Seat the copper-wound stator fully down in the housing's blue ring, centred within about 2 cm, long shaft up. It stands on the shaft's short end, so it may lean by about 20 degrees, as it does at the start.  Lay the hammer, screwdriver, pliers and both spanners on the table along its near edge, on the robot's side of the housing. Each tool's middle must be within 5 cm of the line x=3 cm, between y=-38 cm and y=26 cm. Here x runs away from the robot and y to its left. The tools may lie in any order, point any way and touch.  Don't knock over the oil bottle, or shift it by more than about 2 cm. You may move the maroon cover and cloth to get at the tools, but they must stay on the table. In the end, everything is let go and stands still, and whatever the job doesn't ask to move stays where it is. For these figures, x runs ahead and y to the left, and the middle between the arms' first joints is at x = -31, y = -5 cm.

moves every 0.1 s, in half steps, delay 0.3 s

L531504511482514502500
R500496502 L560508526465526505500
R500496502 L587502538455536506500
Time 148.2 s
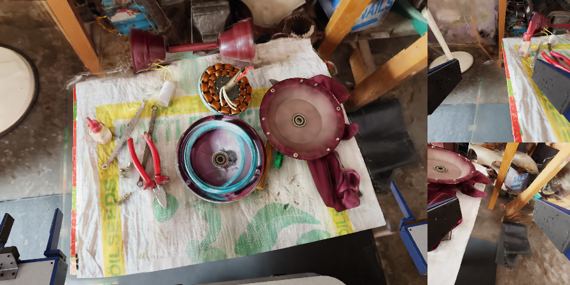C571 R619657284492537593593470520087e645640144 L419657264491537592600499510087e430642124

L601508539445542507500
L603504540445542509500e429502777
L601504539447538507500
L591504536454492500475
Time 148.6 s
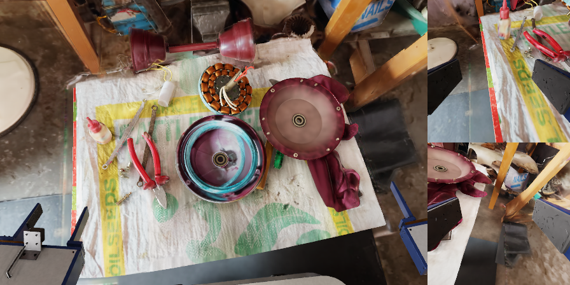C571 R619657284492537593593470520086e645640144 L434661268508563577599502489087e415648149

L585504532460450498475
L590508524464440499469
L590508522464438499476
L581510517466444499490
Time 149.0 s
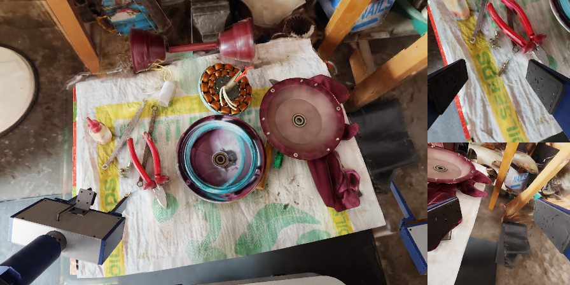C571 R619657284492537593593470520086e645640144 L454665274511588546598496482068e416647196

L571508515470452497500
L551506511478466498500
L539502508486476499500
L520500506494488499500
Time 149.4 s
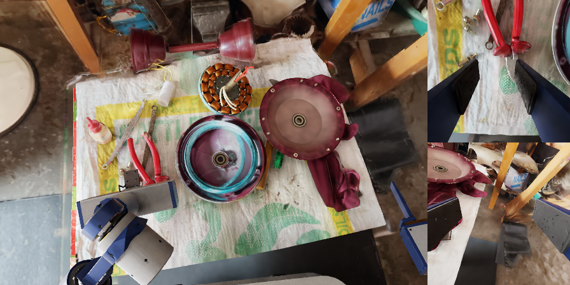C571 R619657284492537593593470520086e645640144 L472669277496597523596497526042e446640214

L506496505
L500496502
L502496502
L500496504
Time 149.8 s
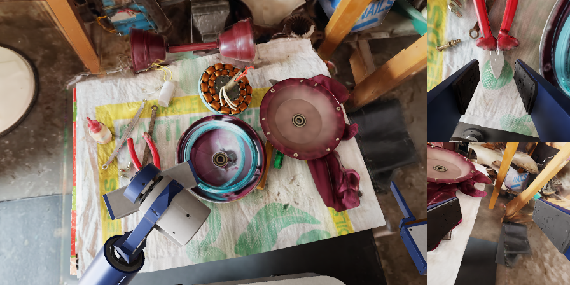C571 R619657284492537593593470520086e645640144 L478670278494599513592500540041e456635218

L500496504
hold
hold
hold
L500522502
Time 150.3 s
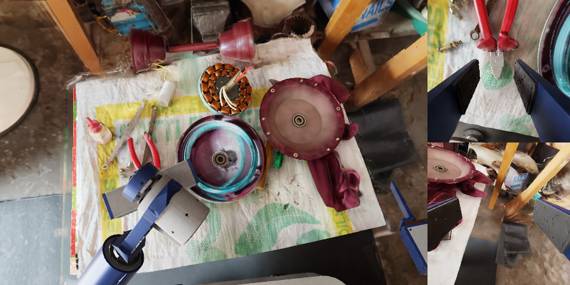C571 R619657284492537593593470520086e645640144 L478670278494599514591500541041e455635218

L498546504
L498548502
L498542502
L498532502498500500500
L498524502
L500516502
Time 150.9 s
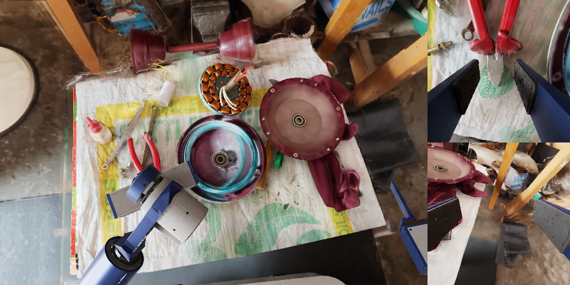C571 R619657284492537593593470520086e645640144 L478677279495599514591499541041e454637216

L500512502
L500506500500500498460
L500502500500500500460
L500500500500500500478
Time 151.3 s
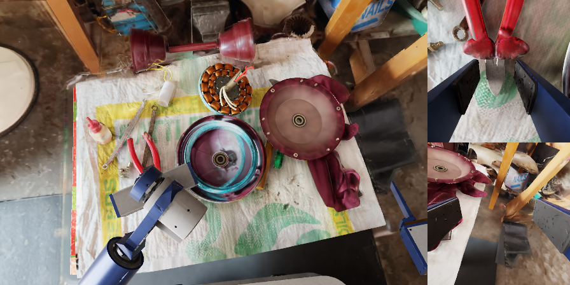C571 R619657284492537593593470520086e645640144 L478681280494599513591500541041e453638215

L500500500500500500477
L500500500500500500477
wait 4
L503468494
L505438488
L520442454
L535456421
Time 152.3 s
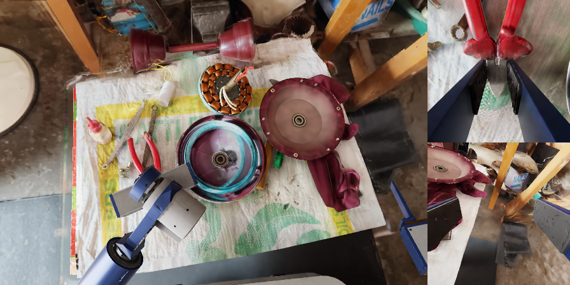C571 R619657284492537593593470520086e645640144 L477681279494599512591500541024e453639214

L531482400498504500490
L521496400500506500490
L501502426500534500490
L486502457500562500490
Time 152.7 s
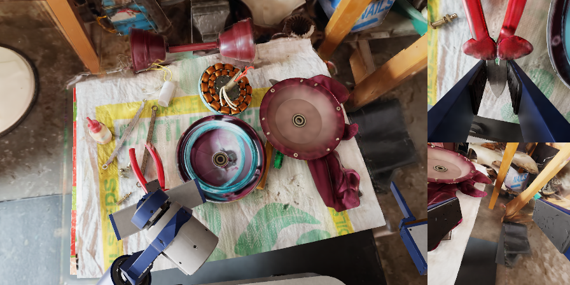C571 R619657284492537593593470520086e645640144 L482671267495599513592500540024e457639211

L475500470500566500490e451518489
L469500469500568500490e449516489
L465500471500568500490
L460502474500568500490
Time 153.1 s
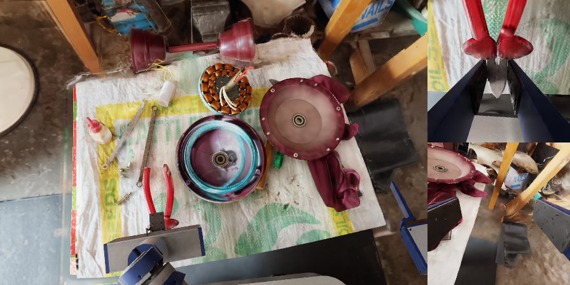C571 R619657284492537593593470520086e645640144 L482671253499599514599500510024e452645204

L464506477500566500490
L468508479500566500490
L475526486500542500490
L481544490502516500490
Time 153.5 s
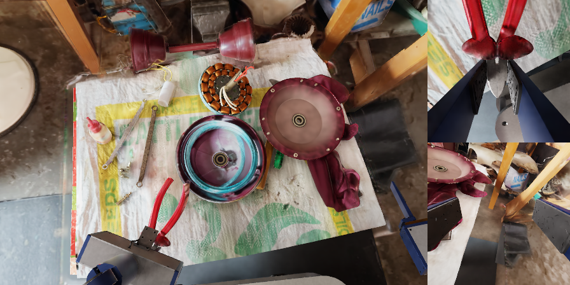C571 R619657284492537593593470520086e645640144 L475671247506599512591499459024e440647203

L491544493e481516462
L496536498e499512470
L500524498
L502518498
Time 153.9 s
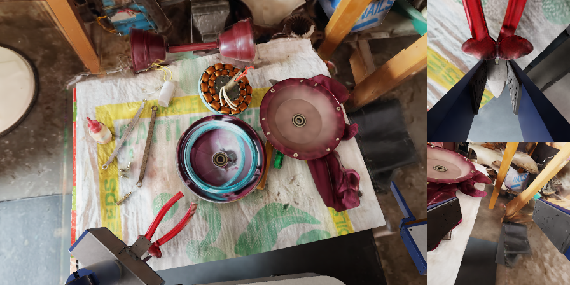C571 R619657284492537593593470520086e645640144 L470677244509599510577500436024e428649199

L500508500500500500515
L500502500500500500515
L500500502500500500509
hold
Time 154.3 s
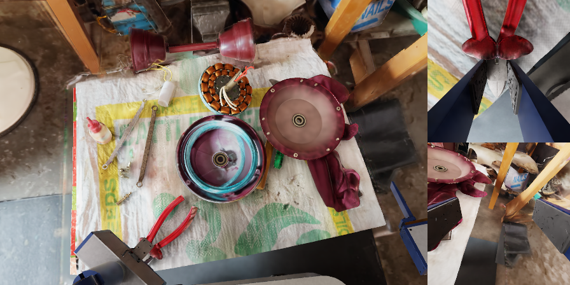C571 R619657284492537593593470520086e645640144 L470682244509599510577500436026e427650195

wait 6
L500468502
L499438506
L501442550500488500500
L498458588500476500500
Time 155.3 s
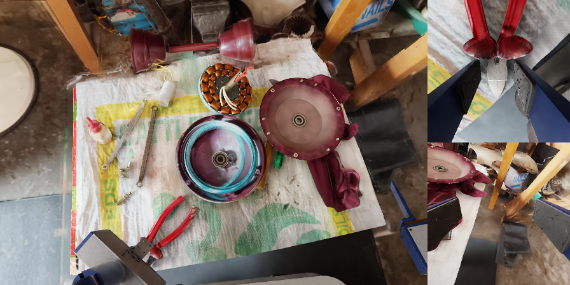C571 R619657284492537593593470520086e645640144 L470681244509599510577500436039e428650196

L498476608500470498500
L498490614500468498500
L498494614502468500494
L498494614502470500494
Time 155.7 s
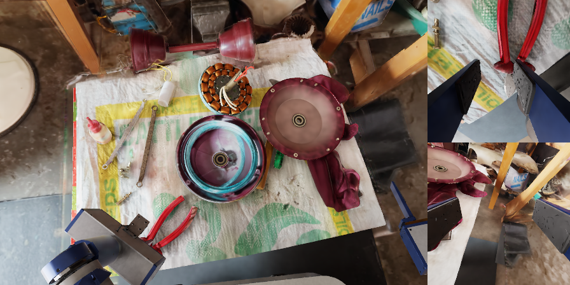C571 R619657284492537593593470520086e645640144 L469672257507599511584500446039e434645208

L496494614500470500500
L496494614500468500500
L499494598500474500500
L499494582502478500500
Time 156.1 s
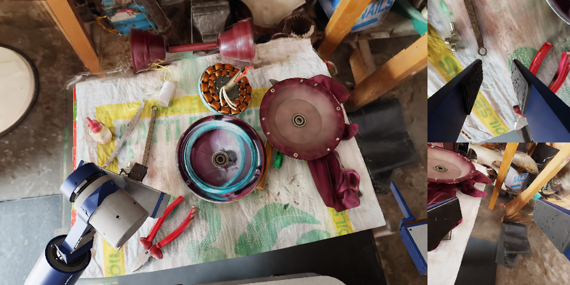C571 R619657284492537593593470520086e645640144 L468671281505599512594500466034e438636220

L499494560502484500500
L498496544500488500500
L500498522500494500500
L501496506
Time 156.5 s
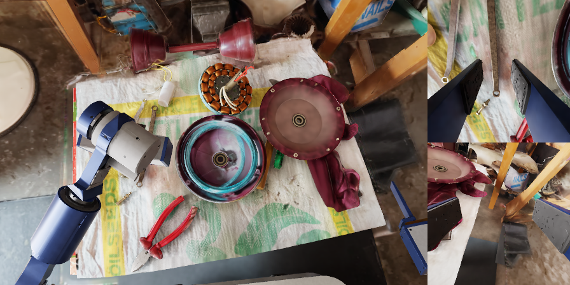C571 R619657284492537593593470520086e645640144 L468671300502599513599500484033e442625230

hold
hold
hold
L500524504
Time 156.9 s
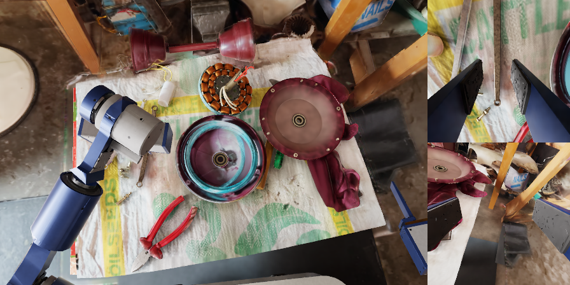C571 R619657284492537593593470520086e645640144 L467670304501599514599500488033e443622233

L501546506
L502548504
L500542504
L500532504
L500524502
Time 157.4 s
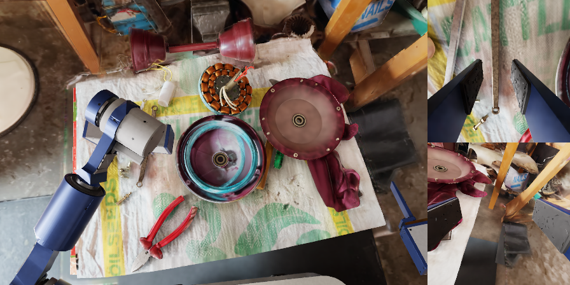C571 R619657284492537593593470520086e645640144 L468675305502599514599500489033e443623232

L500516502500498500500
L500512502
L500506502500500500467
L500502500500500500467
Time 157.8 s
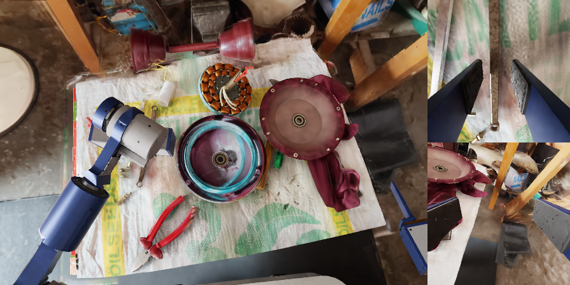C571 R619657284492537593593470520086e645640144 L468681306502599514599500489033e443624231

L500500500500500500489
L500500500500500500489
L500500500500500500489
hold
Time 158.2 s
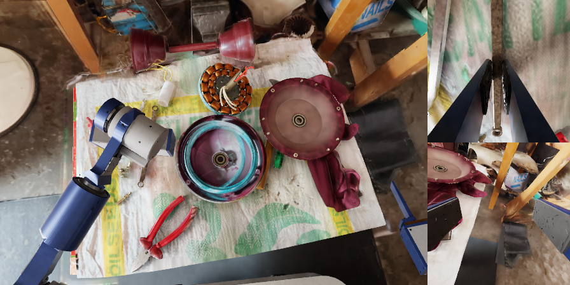C571 R619657284492537593593470520086e645640144 L468683306502599514599500489012e443625231

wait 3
L498470482500502500490
L495442463500504500490
L485460424500522500490
L478486390500538500490
L473504373498540500490
L475504375500538500490
L473506375500538500490
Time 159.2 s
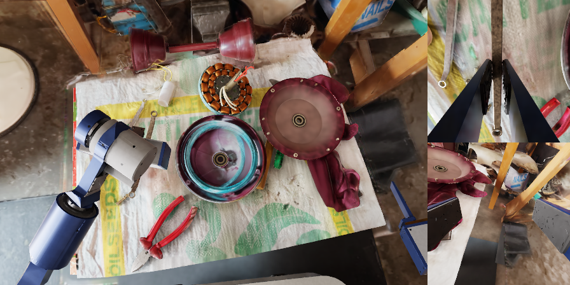C571 R619657284492537593593470520087e645640144 L466674295503599515598500478012e439630226

L473506375498540500490
L477512396498536500490
L482520414500530500490
L489528449500516500490e481522448
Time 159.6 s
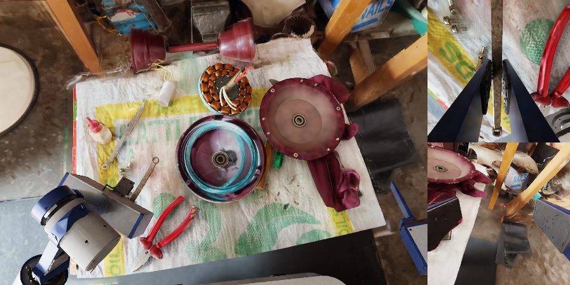C571 R619657284492537593593470520087e645640144 L461674268508599513587500450012e429642211

L494536477e493516463
L501530492
L498522498
L500510500500500500515
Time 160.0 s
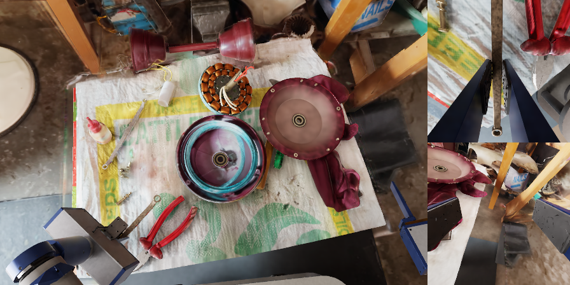C571 R619657284492537593593470520087e645640144 L458679253510599511577499436012e422648199

L500502500500500500515
L500500500500500500507
hold
hold
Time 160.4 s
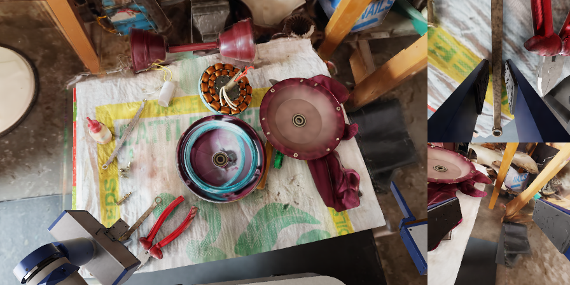C571 R619657284492537593593470520087e645640144 L458682253510599511577499436022e422649196

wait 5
L500470502
L499440506
L501442550502494500500
L500456588500490500500
L500474606500488500500
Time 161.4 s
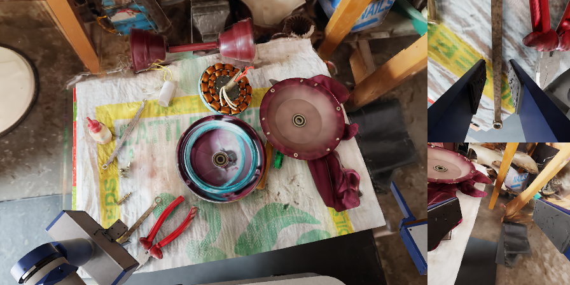C571 R619657284492537593593470520087e645640144 L457679253509599510576499435026e423648199

L500488612502488500500
L498494614502488500505
L498492614500488500505
L500492614500488500500
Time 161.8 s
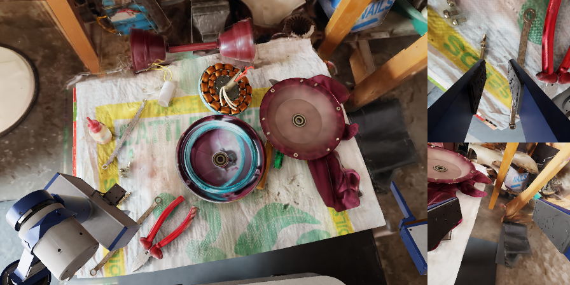C571 R619657284492537593593470520087e645640144 L457672271508599511581500442026e427640214

L500492614502488500500
L500492614502488500500
L500492614500488500500
L501490597500490500500
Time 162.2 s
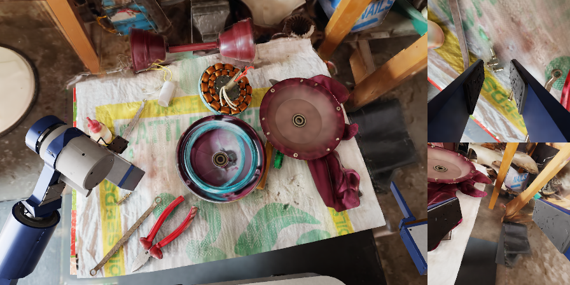C571 R619657284492537593593470520087e645640144 L457671295507599511586500450030e430628227

L501488580502492500500
L501492560
L502494544500496500500
L502496522
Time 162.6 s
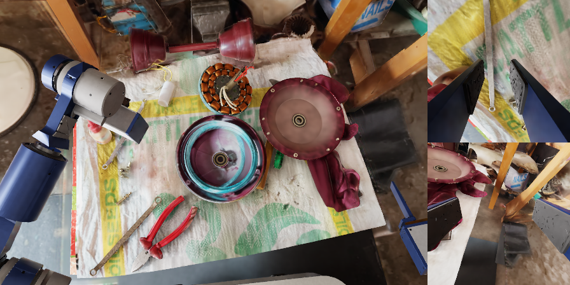C571 R619657284492537593593470520087e645640144 L456671317505599512590501457030e435610240

L503494506
L500498500
hold
hold
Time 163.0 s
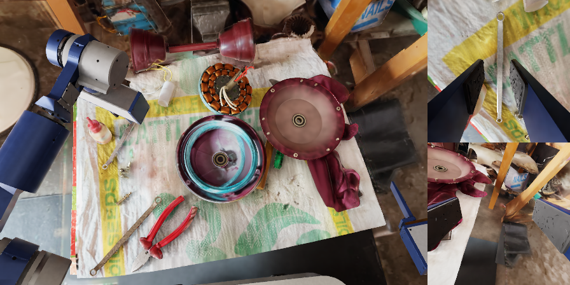C571 R619657284492537593593470520087e645640144 L456669325505599513591501459030e439598245

hold
L504524502
L505546507
L505548507502500498500
L505540507e510498501
L504532502
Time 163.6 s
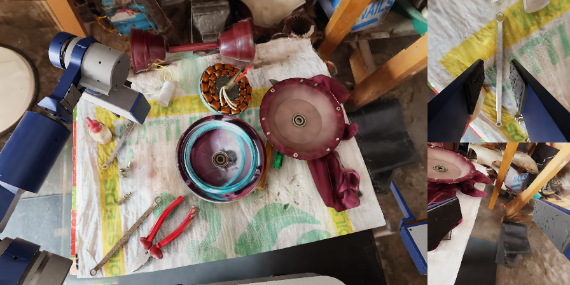C571 R619657284492537593593470520087e645640144 L456673325505599512591500459030e440598245

L504524500
L502516502e513472507
L502510502e511472507
L504504502500500500470e505476507
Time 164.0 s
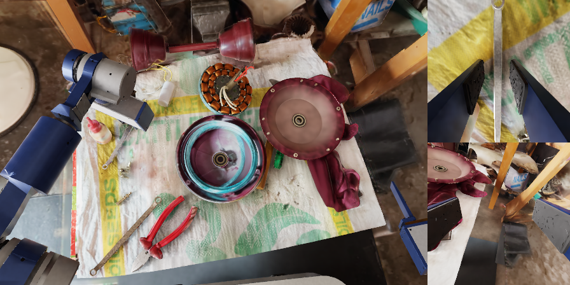C571 R619657284492537593593470520087e645640144 L457682325506599513591500459030e442597245

L502500502500500500470e497482506
L500500500500500500490e494490503
L500500500500500500490
L500500500500500500490
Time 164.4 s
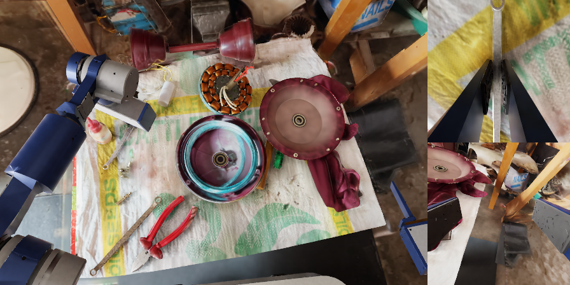C571 R619657284492537593593470520087e645640144 L458683326506599513591500459011e445593245

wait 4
L495472486
L493444469500502500490
L483466420498508502490e469634445
L490490389498514500490
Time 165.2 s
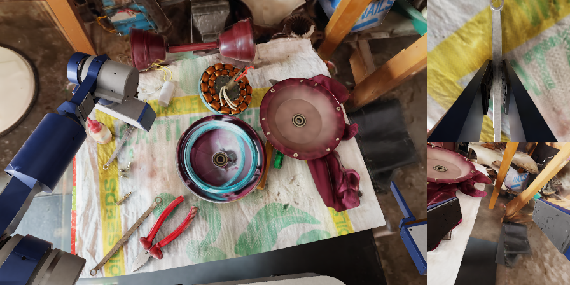C571 R619657284492537593593470520087e645640144 L459680326506599514591500458011e444599243

L492508373496514500490
L493506375498514500490
L495506377498514500490
L495506377498514502490
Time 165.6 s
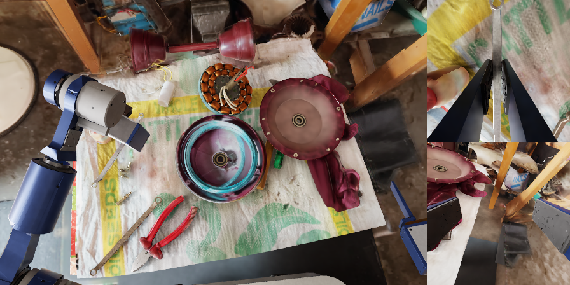C571 R619657284492537593593470520087e645640144 L457674309508599513588500452011e439621233

L497506379500516502490
L497506379500516500490
L497514401498512500490
L497522423498510500490
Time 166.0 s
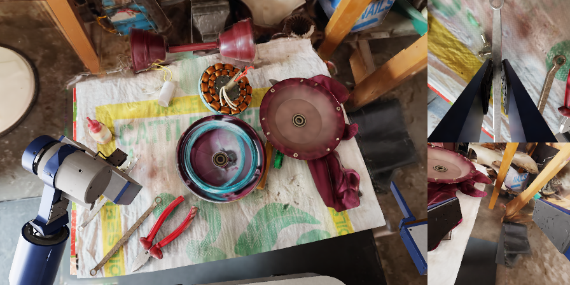C571 R619657284492537593593470520087e645640144 L456674283508599512582500443011e437637218

L498528456
L498534480
L499528494
L498520498
